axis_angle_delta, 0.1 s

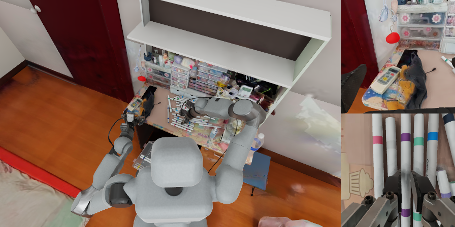R 552 -98 19, 15 31 -94, 89 -45 0, 15. L 545 220 212, 96 -12 -23, -12 -99 0, 100. Camera -182 31 1235, 56 -3 -83, -3 -100 2

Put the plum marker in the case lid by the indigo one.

right position: -0.1 0.0 -0.4; rotation: -0.91 -0.32 0.26 0.1; gripper: 1.2
